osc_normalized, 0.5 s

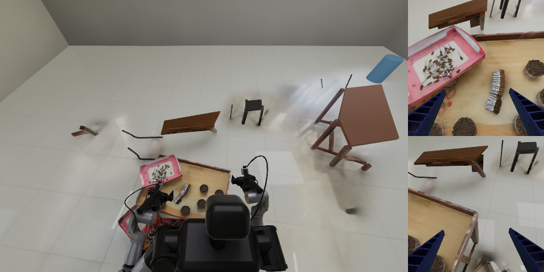R 441 -214 239, 80 14 -59, 16 -99 -2, 103. L 339 319 232, 77 -22 -60, -28 -96 -1, 103. Camera -54 62 1333, 62 -1 -79, -1 -100 1

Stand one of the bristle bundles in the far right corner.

[-0.030, 0.217, -0.127, -0.036, 0.087, 0.076, -1.00, -0.070, -0.092, -0.103, 0.028, 0.041, -0.087, -1.00]
